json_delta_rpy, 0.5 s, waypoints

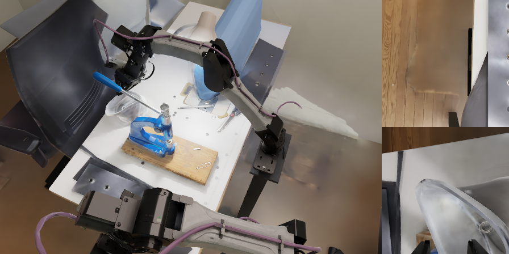R 557 -175 160, 36 46 -81, -4 -86 -51, 22. L 270 278 323, 49 2 -87, 3 -100 0, 90. Camera 53 369 977, 22 -51 -83, -92 -39 0

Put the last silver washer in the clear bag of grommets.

{"right": {"position": {"x": -68.2, "y": -31.4, "z": 23.8}, "rotation": {"roll": -14.2, "pitch": -10.3, "yaw": -7.3}}, "left": {"position": {"x": -0.1, "y": 0.0, "z": 0.1}}}
